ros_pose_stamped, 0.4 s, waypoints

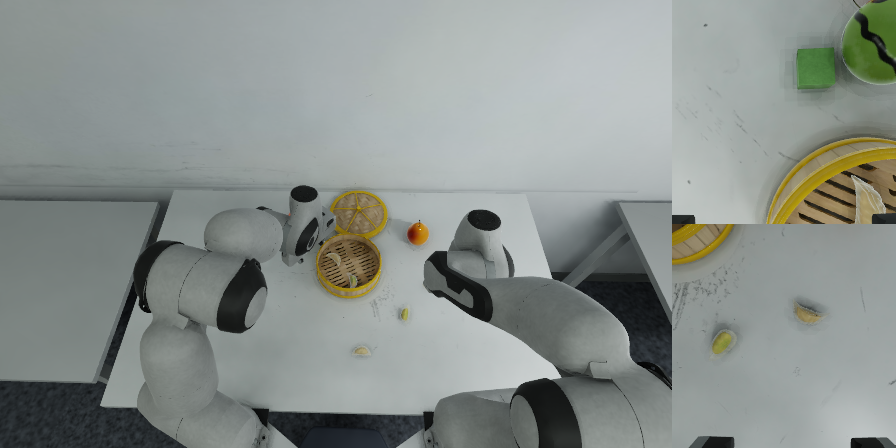R 356 -292 223, -3 0 -100, 46 -89 -1, 51. L 499 115 135, -2 2 -100, 74 -67 -2, 78. Camera -115 1 1185, 56 3 -83, 2 -100 -2
right_pose: {position: {x: 0.3564, y: -0.2922, z: 0.2226}, orientation: {x: -0.971, y: -0.239, z: 0.013, w: 0.004}}
right_gripper: {position: 0.0506}
left_pose: {position: {x: 0.4992, y: 0.1155, z: 0.1346}, orientation: {x: -0.914, y: -0.406, z: 0.005, w: 0.011}}
left_gripper: {position: 0.0780}

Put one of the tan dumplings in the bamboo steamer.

right_pose: {position: {x: 0.3850, y: -0.2916, z: 0.1857}, orientation: {x: -0.940, y: -0.340, z: 0.014, w: -0.003}}
right_gripper: {position: 0.0522}
left_pose: {position: {x: 0.4559, y: 0.1730, z: 0.1602}, orientation: {x: -0.919, y: -0.395, z: 0.000, w: 0.002}}
